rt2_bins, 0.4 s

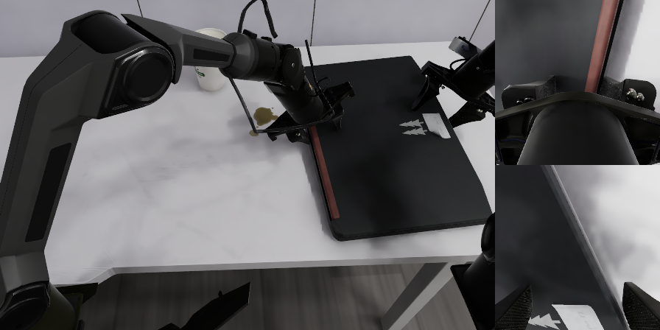R 336 -350 47, 8 40 -91, -37 -84 -40, 69. L 319 -130 42, 15 -46 -87, -14 87 -48, 54. Camera -184 36 593, 62 -3 -79, -8 -100 -2

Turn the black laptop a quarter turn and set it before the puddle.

0 125 128 128 125 129 129 85 124 132 124 132 132 130 126
